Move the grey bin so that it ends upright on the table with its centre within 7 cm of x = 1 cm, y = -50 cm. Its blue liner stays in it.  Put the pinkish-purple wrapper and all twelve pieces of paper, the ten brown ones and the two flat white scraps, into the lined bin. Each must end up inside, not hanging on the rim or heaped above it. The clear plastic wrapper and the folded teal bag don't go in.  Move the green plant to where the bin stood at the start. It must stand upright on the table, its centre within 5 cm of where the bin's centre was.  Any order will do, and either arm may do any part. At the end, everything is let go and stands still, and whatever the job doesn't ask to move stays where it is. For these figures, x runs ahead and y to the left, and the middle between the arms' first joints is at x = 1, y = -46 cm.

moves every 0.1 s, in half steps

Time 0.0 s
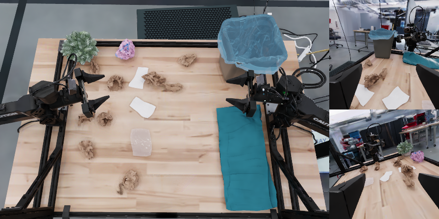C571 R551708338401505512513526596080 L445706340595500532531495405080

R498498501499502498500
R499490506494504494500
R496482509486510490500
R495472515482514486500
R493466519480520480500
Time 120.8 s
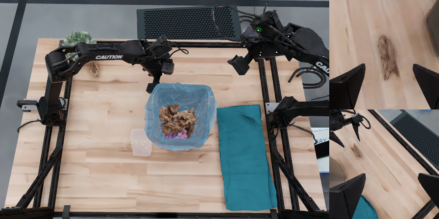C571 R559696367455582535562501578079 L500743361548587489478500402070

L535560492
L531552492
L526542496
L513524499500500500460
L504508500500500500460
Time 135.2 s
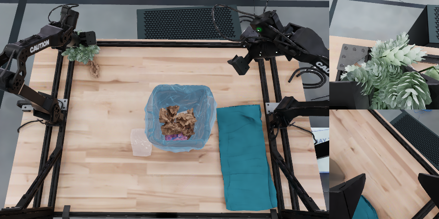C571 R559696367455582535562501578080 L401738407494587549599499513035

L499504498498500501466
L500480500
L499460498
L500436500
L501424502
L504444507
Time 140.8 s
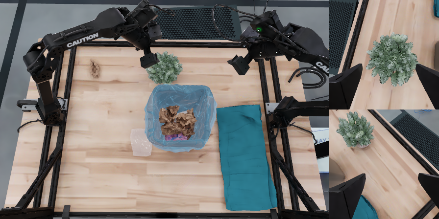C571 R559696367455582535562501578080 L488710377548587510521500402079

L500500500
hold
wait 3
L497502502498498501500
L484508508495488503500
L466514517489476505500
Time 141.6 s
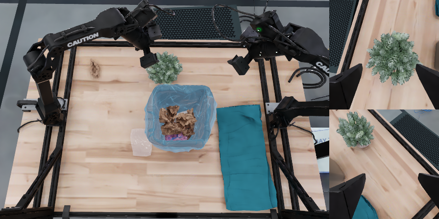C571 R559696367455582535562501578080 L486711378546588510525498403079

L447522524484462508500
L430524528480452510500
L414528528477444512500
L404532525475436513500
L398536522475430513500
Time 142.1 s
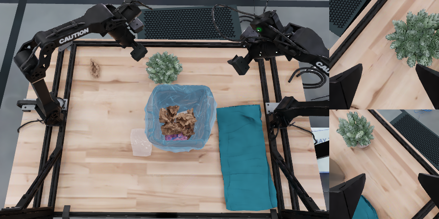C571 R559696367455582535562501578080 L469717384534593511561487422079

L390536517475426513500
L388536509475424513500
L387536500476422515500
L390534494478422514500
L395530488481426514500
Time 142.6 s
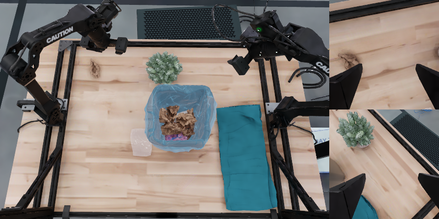C571 R559696367455582535562501578080 L441726385515599508597487480079

L404526483482430513500
L416524480484436512500
L430520478488446510500
L442516480491456508500
L457512484494468506500
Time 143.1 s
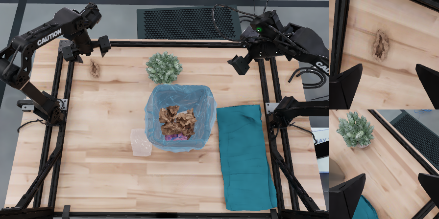C571 R559696367455582535562501578080 L420731380502600500594498534079

L475506490496480505500
L491502496499492503500
hold
hold
hold
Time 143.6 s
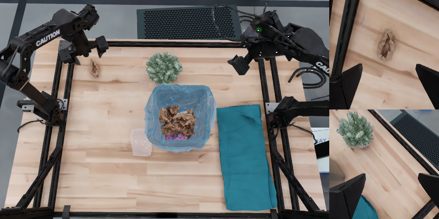C571 R559696367455582535562501578080 L418732379500600499592500540079

hold
L494522509
L488546519
L488560519
L492560514
L497560507
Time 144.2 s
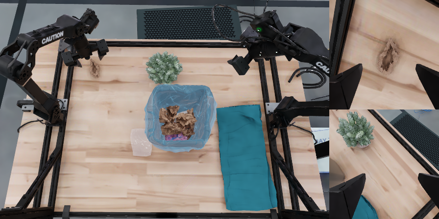C571 R559696367455582535562501578080 L416743382500600499592500540079

L499560503
L500556500
L500550500
L500530500500500500460
L500510500500500500460
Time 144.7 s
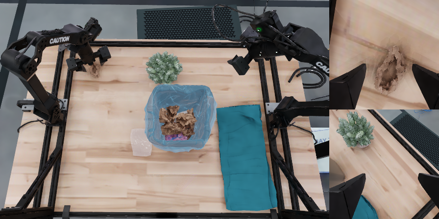C571 R559696367455582535562501578080 L416754382500600500592500540058

L501500502500500500460
L501500502500500500460
L501500502500500500464
L500500500500500500469
L500500500500500500469
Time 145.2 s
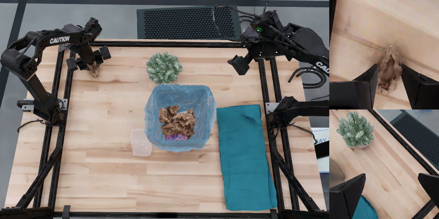C571 R559696367455582535562501578080 L416754382500600499592500540032

L500500500500500500469
L500460500
L500420500
L500398500
L499398498
L500438500
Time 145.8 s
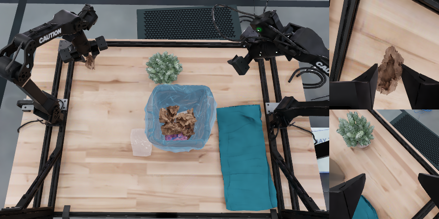C571 R559696367455582535562501578080 L416736382500600499592500540032

L497480499
hold
hold
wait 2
L526480481505514497490
L549460465513528494490
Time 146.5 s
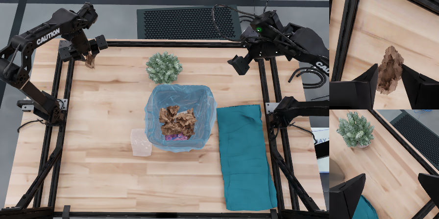C571 R559696367455582535562501578080 L419732380501600502594498534031

L562448456516536492490
L559448455516534492490
L562446456517534494490
L562446456517536494490
L560446457516534492490
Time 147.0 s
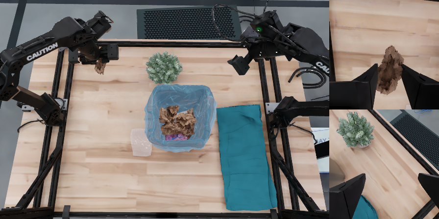C571 R559696367455582535562501578080 L433720370509599513599490506031

L560446457516534492490
L560446457517536494490
L562446456517536494490
L560446457516536492490
L560446457516534492490
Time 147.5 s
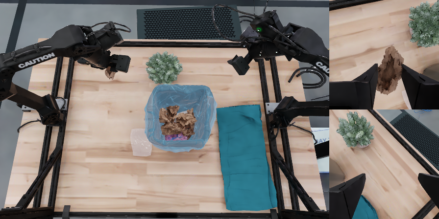C571 R559696367455582535562501578080 L450706358522595523595485471031

L562446456516534492490
L562446456517536494490
L557454459516534495490
L553460464515530493490
L551466465515530493490
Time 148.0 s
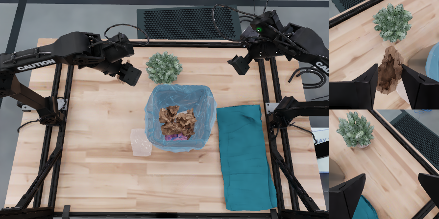C571 R559696367455582535562501578080 L465694348534590527581486443031

L551472465515532493490
L553476464511524495490
L555478463507514496490
L557482459505510497490
L557488459505512497490
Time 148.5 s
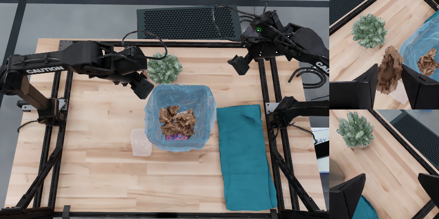C571 R559696367455582535562501578080 L478689339542586528569489429031

L558492461505512497490
L558494461505512497490
L560498460505512497490
L557498459506512498490
L557498459505512497490
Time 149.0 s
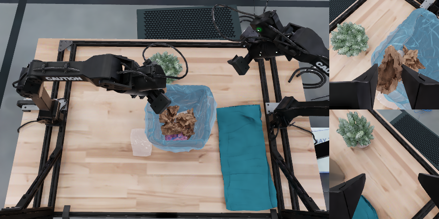C571 R559696367455582535562501578080 L493689329547584527561491422031

L558498461507512496490
L558500461507512496490
L558498461505512497490
L558500461506512498490
L557500459508514497490
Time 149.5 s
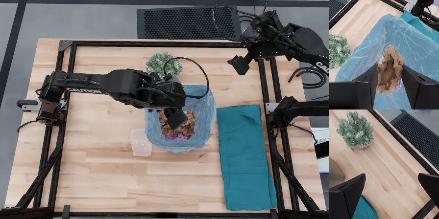C571 R559696367455582535562501578080 L506689319551582526553493416031

L555514463508518495490
L550526466508520495490
L541542474511522495490
L532554480511524495490
L516536488507516496526
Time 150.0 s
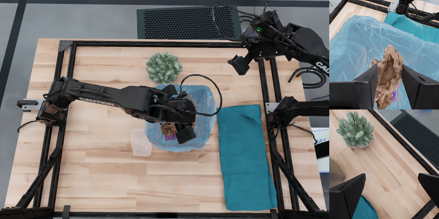C571 R559696367455582535562501578080 L518699311559578522536500407032

L505510497503506498526
L500494500499500498523
L501496502499498498506
hold
hold
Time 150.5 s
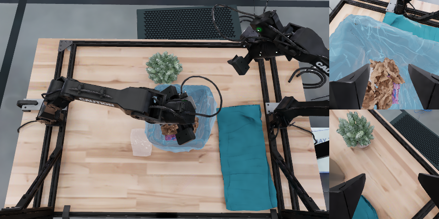C571 R559696367455582535562501578080 L518699311559577522535500406056

hold
L488466500
L477430501500502500500
L457424503501514497507
L443442503502526496507
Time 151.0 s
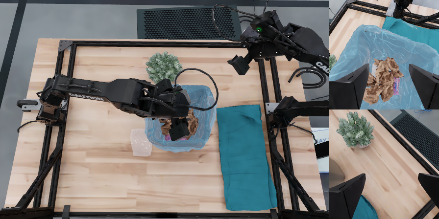C571 R559696367455582535562501578080 L512688312561577519530500405060

L432450505502532496511
L423448506501532497507
L419444506501530497510
L419446503501530497507
L419446503501530497510
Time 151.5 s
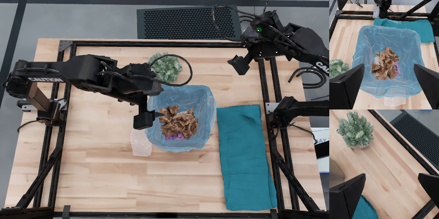C571 R559696367455582535562501578080 L493673313566575502503500400074

L418446505501530494507
L450470503501520497500
L484490501500506500500
hold
hold
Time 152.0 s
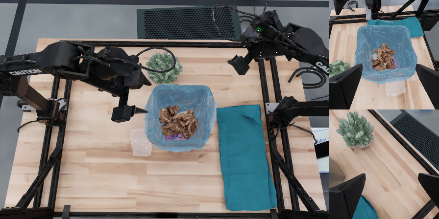C571 R559696367455582535562501578080 L485668313567574494492500400079

hold
hold
R497498502500498500500
R480496506501490497500
R457494511500480493500
R436496514500470493500
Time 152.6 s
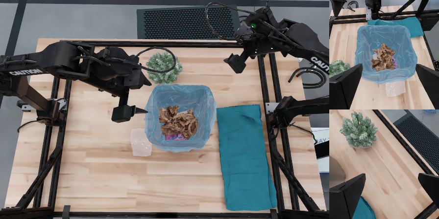C571 R555695368455583532557499582080 L485668313567574494492500400079

R419498518499462491500
R407504521499456491500
R396512523498452494500
R390524520500448496500
R387534517500448496500
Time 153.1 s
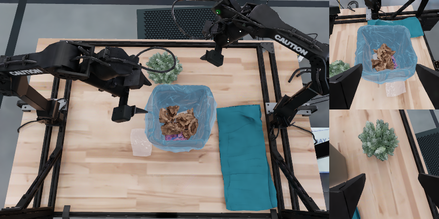C571 R531698374451586513522498598080 L485668313567574494492500400079

R393542513501450497500
R401548512500454500500
R413548508500458500500
R427544504500466500500
R448536500498474501500
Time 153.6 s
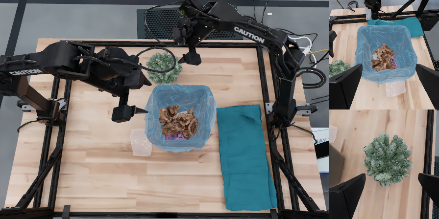C571 R507709376451587493483498599080 L485668313567574494492500400079

R469524500498484501500
R489510502
hold
hold
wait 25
R493512497500502500500
